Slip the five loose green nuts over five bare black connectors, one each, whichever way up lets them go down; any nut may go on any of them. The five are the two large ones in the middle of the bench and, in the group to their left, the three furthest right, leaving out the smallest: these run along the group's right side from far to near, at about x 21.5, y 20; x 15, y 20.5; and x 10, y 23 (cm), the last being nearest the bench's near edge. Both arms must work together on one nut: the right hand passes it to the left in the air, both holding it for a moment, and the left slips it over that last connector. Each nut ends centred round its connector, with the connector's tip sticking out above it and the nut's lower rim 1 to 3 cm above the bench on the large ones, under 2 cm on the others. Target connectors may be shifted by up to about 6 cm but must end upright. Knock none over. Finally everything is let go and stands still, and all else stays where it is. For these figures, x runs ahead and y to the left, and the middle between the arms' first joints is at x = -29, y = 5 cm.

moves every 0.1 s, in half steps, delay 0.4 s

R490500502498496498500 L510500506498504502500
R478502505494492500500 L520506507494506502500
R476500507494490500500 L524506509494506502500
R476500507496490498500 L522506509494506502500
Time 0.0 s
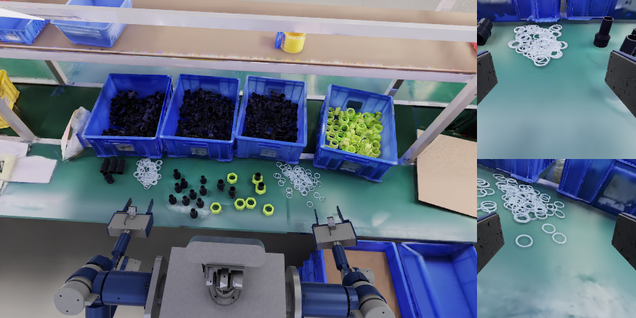C556 R603783376505537593596474506087e611766234 L403786385503539592600501497086e396769243

R476502507496492498500e507508520 L522506509492508502500
R476502507494492498500 L524506509492508504500
R476500507494490500500 L524506509494508504500
R476500507494490500500 L524506509494506502500e475510531
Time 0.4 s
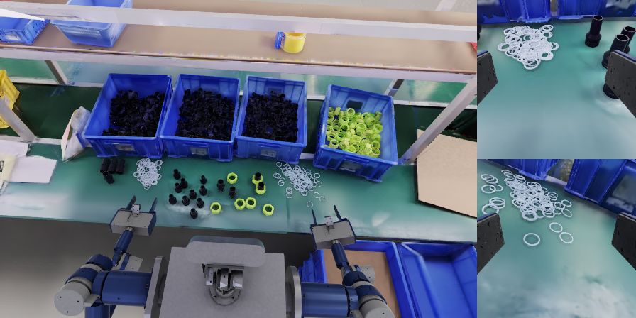C556 R600783377501540591595472512087e614767237 L408786387507541591600503491086e393771248

R476500505494490498500e505510524 L524504509494506502500
R482500505496492498500e497510516 L516504507496506504500
R482500505496494500495 L516506507494506502495
R476500507496492500495 L520506507492506502495
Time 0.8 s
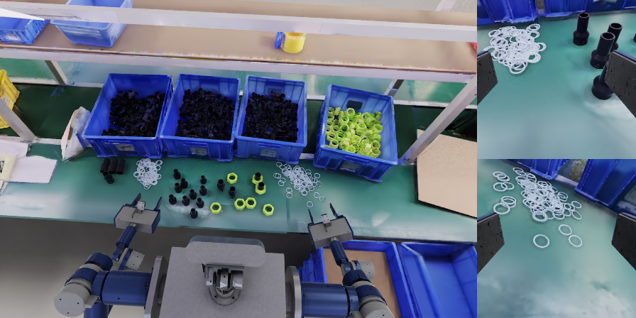C556 R595784378496545589594471519087e617768242 L413786390512545588599505485086e389773254

R474500507496490500500 L524504509494506504500
R476500507494490498500 L525506511494508504500
R476500507494490498500 L525506511494508502500
R476500507494490498500 L522504509494506502500
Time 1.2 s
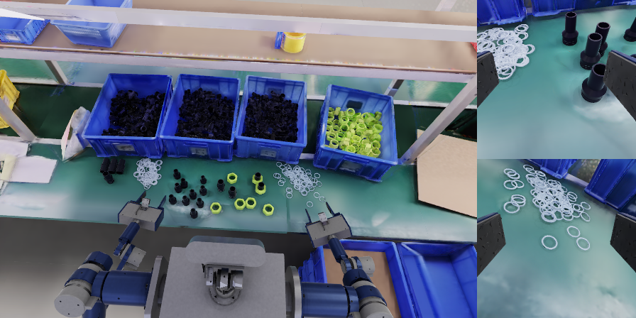C556 R592783379492547588592470525083e618770246 L418785392515548586598506479082e385775261

R476500505494492498500 L522504509494506502500
R476500505496492500500e497510528 L522504509494506504500e484504543
R476500505496490500500 L522506509494508504500e484502545
R474500507494490500500 L523506511494508504500
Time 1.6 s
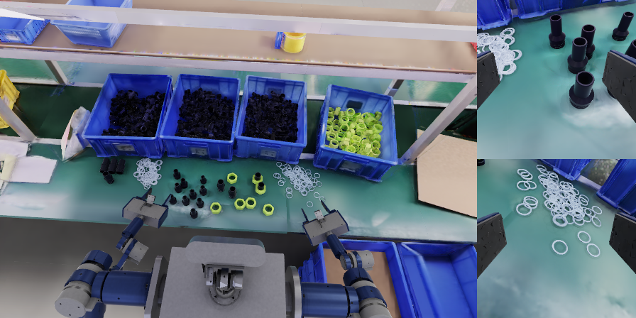C556 R587784380487552585590469532083e620771252 L423785394519551584596508473082e383776269

R474500507494490498500 L525504511492506502500
R476500505494490498500 L525504511492506502500
R476500505494490498500 L525504511494508504500
R476500507494490498500 L522504509494508504500
